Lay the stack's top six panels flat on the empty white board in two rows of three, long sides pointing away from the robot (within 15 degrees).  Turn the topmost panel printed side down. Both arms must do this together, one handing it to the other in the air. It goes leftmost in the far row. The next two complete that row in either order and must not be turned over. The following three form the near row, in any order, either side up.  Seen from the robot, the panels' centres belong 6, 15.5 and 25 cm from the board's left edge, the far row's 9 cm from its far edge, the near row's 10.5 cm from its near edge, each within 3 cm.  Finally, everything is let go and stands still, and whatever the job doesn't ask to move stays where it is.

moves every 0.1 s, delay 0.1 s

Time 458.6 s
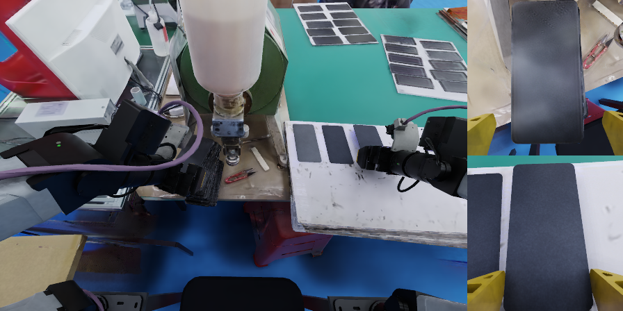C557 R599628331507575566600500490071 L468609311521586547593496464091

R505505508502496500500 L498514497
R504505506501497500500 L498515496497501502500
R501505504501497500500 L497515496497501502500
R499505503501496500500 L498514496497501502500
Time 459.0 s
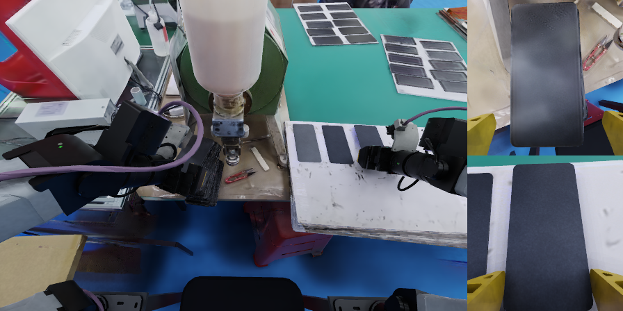C557 R601630333507574567600499491071 L469609311522585547593496464091

R499507503501496500500 L497515495497500502500
R499506501501497500500 L498514495497501502500
R498506500501497500500 L498515495497501502500
R497506498500497501500 L498514495497501502500
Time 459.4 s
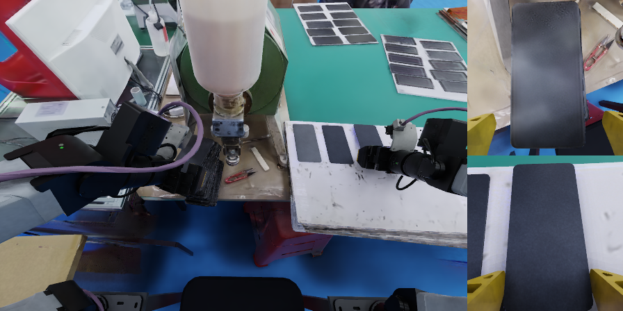C557 R602631334507573568600499491071 L468610311522585548593496464091

R496507497499497501500 L498514495497501502500
R496509496498497501500 L498511496497501502500
R496508495498497501500 L500507498
R496507495499497501500 L500504499
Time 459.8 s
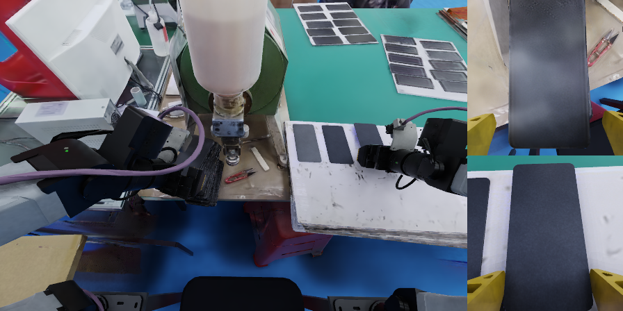C557 R602631335507573568600499491071 L468612310521586546593497464091

R496506495499497501500 L500502499
R496507495499497501500
R496507495498498501500
R497506496
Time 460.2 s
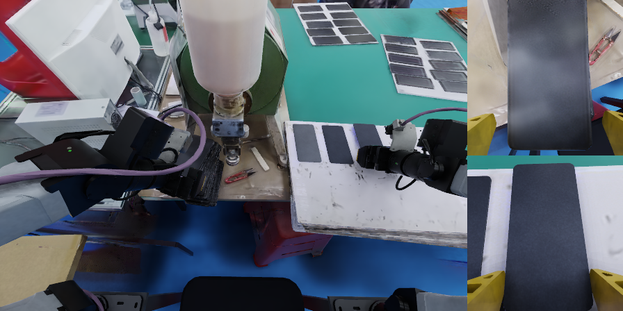C557 R601631334506573568600499492071 L468613310520587545593497464091

R498503498
R498503498
R499502498
R499502499
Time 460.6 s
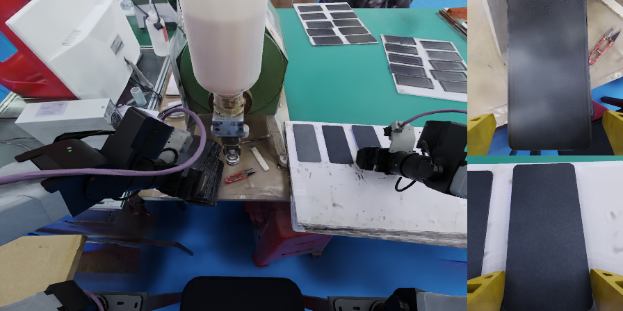C557 R601632334505573568600500493071 L468613310520587545593497464091

hold
hold
hold
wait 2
R500500499500500500521 L500500500500499500486
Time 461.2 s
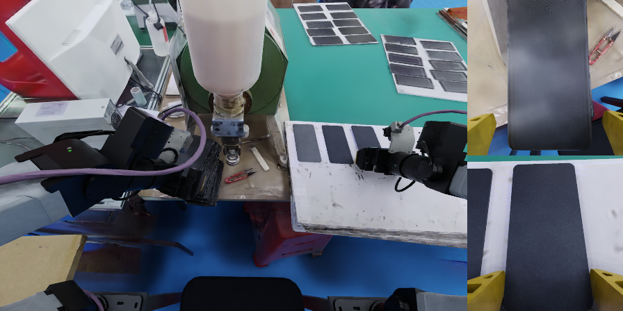C557 R601632334505573568600500493071 L468613310520587545593497464091

R500500499500500500521 L500500500500499500486
R500500499500500500514 L500500500500500500492
hold
hold
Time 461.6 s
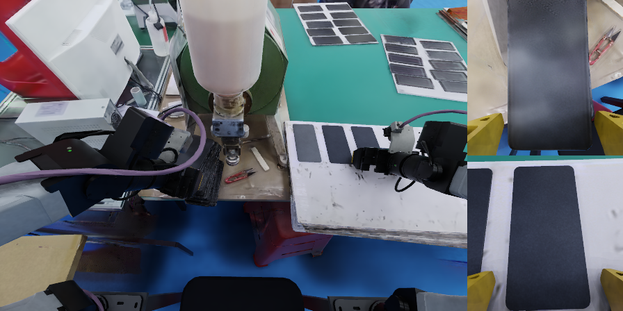C557 R601633334505574568600500493091 L468613310520587545593497464077

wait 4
L500500500499497499500
L500500500499495498500
L500500500499496498500
L501500499499497498500
L501500499
hold
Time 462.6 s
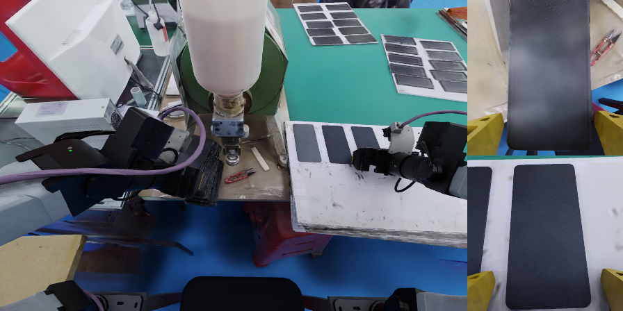C557 R601633333505574567600500493091 L468613310520587545594496467077

L500500500500499500487
L500500500500500500487
L500500500500500500493
L501500500500500500494
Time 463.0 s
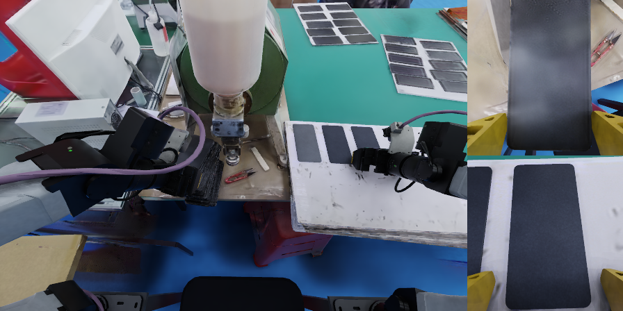C557 R601633333505574567600500493091 L468613310520587545594495468071

L501499500500500500494
L500500500500500500494
L500500500500500500504
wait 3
R500494501502500499500 L500498500
R501488502503500499500 L500496500501500499500
R497478496503498499500 L500491500503500498500
R493469491502497499500 L500487499504500497500
R484465484501493499500 L498483496504501498500
R477467480499490499500 L496479493503501498500
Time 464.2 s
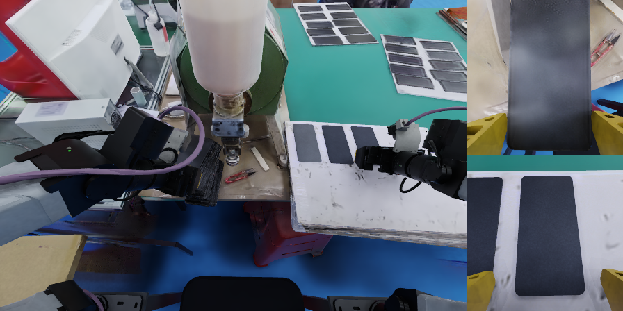C557 R600626332504571570600499495091 L468612310521586546594495468071

R472471478498488500500 L495479491502502498500
R477484484497490501500 L496483492
R475484484496490501500 L496483491502504499500
R473482483496489500500 L495482489503506499500
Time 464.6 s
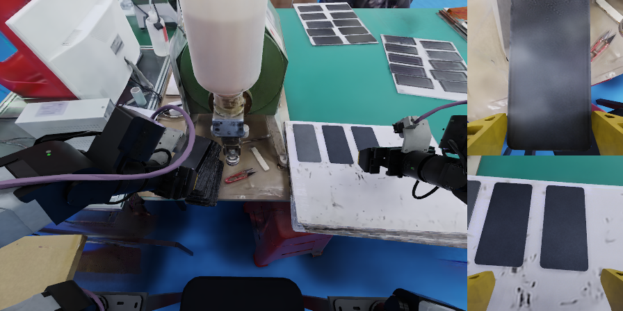C557 R594617325499571571600498504091 L466610308521586546594494467071

R468474481497486499500 L494481486504507499500
R469470483499486499500 L491482481504509499500
R471473484499486499500 L489485477502511500500
R470481483498485500500 L486490473501512501500
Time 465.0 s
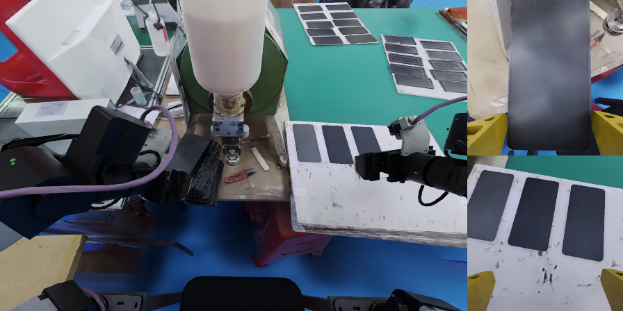C557 R585611319491572569599497517091 L465605304525584548592494462071

R470484482497484500500 L486491472501513501500
R469484482497482499500 L488493470501515501500
R468483483498481499500 L491493469501516501500
R466484483499480499500 L497494470501520500500
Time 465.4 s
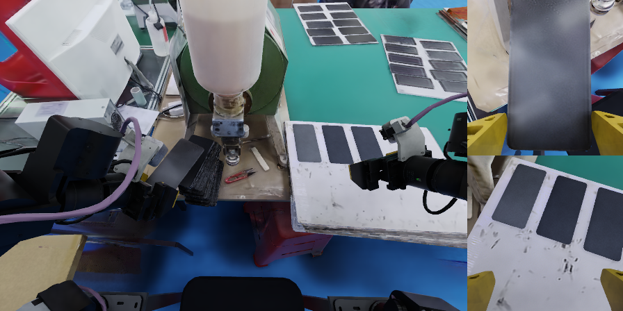C557 R576607313481574565595497532091 L461602296530583546588494452071

R466486482498479499500 L503496471501522500500
R466488482498479499500 L510499474501524500500
R466488483498478499500 L516501477502525500500
R466490483499478499500 L522502482503525500500
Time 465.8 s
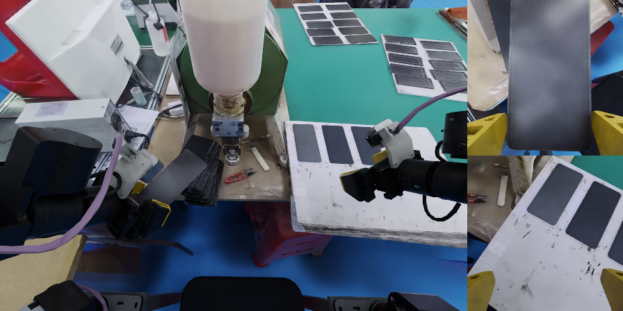C557 R566604307469576558586496551091 L461601289538583541578495438071

R465490482499477500500 L527502484503526499500
R465491482499477500500 L530502489504525498500
R465491483499476500500 L532502493504524498500
R465492483499476499500 L534502496505523497500
